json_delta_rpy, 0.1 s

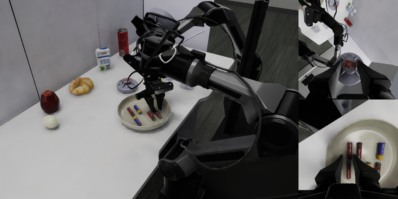R 238 23 26, -24 12 -96, 48 88 -1, 26. L 184 120 382, 52 -84 -17, 69 29 66, 42. Camera -159 683 651, 43 -67 -60, -84 -54 -1

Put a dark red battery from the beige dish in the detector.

{"right": {"position": {"x": 0.1, "y": -0.1, "z": 0.3}, "grip": 0.25}, "left": {"grip": 0.20}}
